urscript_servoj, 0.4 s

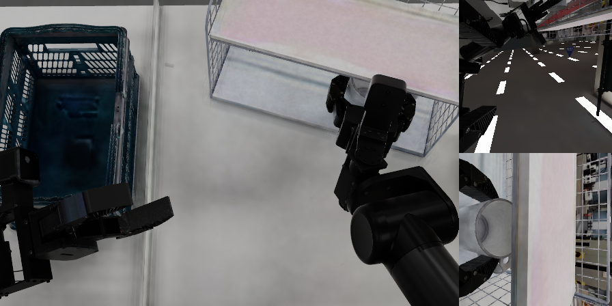R joints -23 -16 34 -62 -40 1 -37, 628 -262 79, 86 -28 -43, -31 -95 0, 82. L joints -5 30 -9 -84 87 67 -55, 363 75 297, 21 -91 35, -16 32 93, 102. Camera 149 -2 932, 39 -1 -92, -3 -100 0
servoj([-0.3987, -0.2715, 0.5864, -1.0854, -0.6991, 0.0131, -0.6379]) # right
rq_move(50) # right
servoj([-0.0876, 0.5231, -0.1514, -1.4718, 1.5101, 1.1684, -0.9575]) # left
rq_move(0) # left

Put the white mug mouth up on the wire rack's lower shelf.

servoj([-0.4151, -0.2612, 0.5858, -1.0526, -0.6967, 0.0057, -0.6283]) # right
rq_move(153) # right
